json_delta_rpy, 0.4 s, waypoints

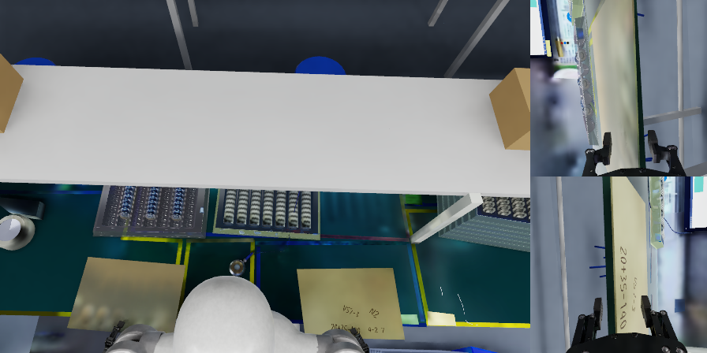R 47 -366 7, 87 38 -32, 34 1 94, 46. L 57 420 6, 92 -24 -32, -33 2 -95, 44. Camera 46 -43 1290, 42 -1 -91, 2 -100 2

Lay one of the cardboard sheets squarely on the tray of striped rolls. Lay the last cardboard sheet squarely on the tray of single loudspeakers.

{"right": {"position": {"x": 8.5, "y": 1.7, "z": 20.9}, "rotation": {"roll": 0.4, "pitch": -3.8, "yaw": -0.3}, "grip": 0.22}, "left": {"position": {"x": 6.7, "y": 1.2, "z": 22.0}, "rotation": {"roll": -0.5, "pitch": -3.8, "yaw": -0.1}, "grip": 0.20}}
